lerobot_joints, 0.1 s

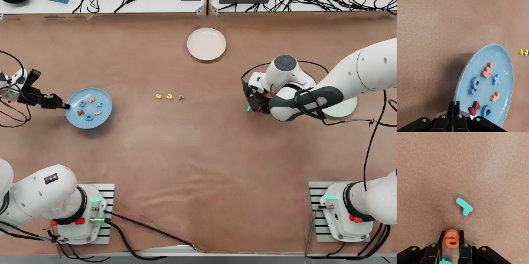R joints 18 23 15 -134 -16 156 -61, 415 -231 16, 0 0 -100, 95 30 0, 23. L joints 31 18 2 -132 -37 118 60, 406 638 75, -1 -64 -77, 0 -77 64, 5. Camera -36 52 1027, 32 1 -95, -1 -100 -1
{"right_j1.pos": 18.3, "right_j2.pos": 22.7, "right_j3.pos": 15.0, "right_j4.pos": -134.2, "right_j5.pos": -16.4, "right_j6.pos": 156.2, "right_j7.pos": -60.7, "right_grip.pos": 25, "left_j1.pos": 31.0, "left_j2.pos": 17.9, "left_j3.pos": 1.7, "left_j4.pos": -132.5, "left_j5.pos": -37.5, "left_j6.pos": 118.5, "left_j7.pos": 59.9, "left_grip.pos": 6}

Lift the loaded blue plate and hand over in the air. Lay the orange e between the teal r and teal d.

{"right_j1.pos": 18.3, "right_j2.pos": 22.9, "right_j3.pos": 15.0, "right_j4.pos": -133.9, "right_j5.pos": -16.3, "right_j6.pos": 156.1, "right_j7.pos": -60.8, "right_grip.pos": 0, "left_j1.pos": 31.0, "left_j2.pos": 17.9, "left_j3.pos": 1.7, "left_j4.pos": -132.5, "left_j5.pos": -37.5, "left_j6.pos": 118.5, "left_j7.pos": 59.9, "left_grip.pos": 0}
